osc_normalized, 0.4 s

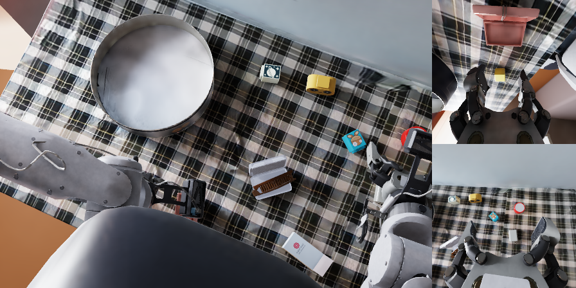R 456 -249 182, 81 9 -58, 12 -99 0, 121. L 186 141 50, 2 -9 -100, -94 -33 1, 65. Camera 193 -1 999, 17 8 -98, 42 -91 0

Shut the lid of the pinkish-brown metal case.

[0.000, 0.000, 0.000, 0.000, 0.000, 0.000, -1.00, 0.110, -0.431, 0.035, 0.482, 0.144, -0.057, -0.58]
